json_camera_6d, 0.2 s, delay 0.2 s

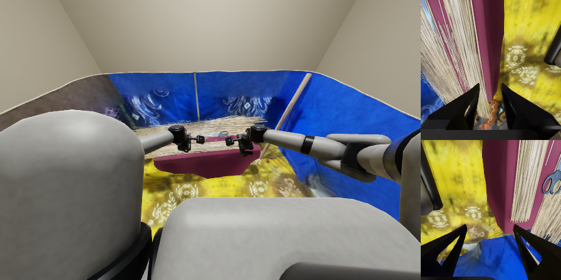R 191 56 712, -1 57 82, -4 -82 57, 90. L -142 49 711, -2 52 85, 5 85 -52, 42. Base. Camera 697, 0 -69 -72
{"right": {"position": [0.191, 0.056, 0.712], "rotation": [-0.999, 0.028, -0.028, -0.039, -0.823, 0.566], "gripper": 0.090}, "left": {"position": [-0.142, 0.049, 0.711], "rotation": [0.998, -0.034, 0.043, 0.051, 0.851, -0.523], "gripper": 0.042}, "base": [0.000, 0.000, 0.000]}

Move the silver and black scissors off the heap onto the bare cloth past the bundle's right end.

{"right": {"position": [0.191, 0.056, 0.712], "rotation": [-0.999, 0.027, -0.029, -0.039, -0.823, 0.566], "gripper": 0.089}, "left": {"position": [-0.142, 0.049, 0.711], "rotation": [0.998, -0.034, 0.043, 0.052, 0.851, -0.523], "gripper": 0.042}, "base": [0.019, 0.007, 0.000]}
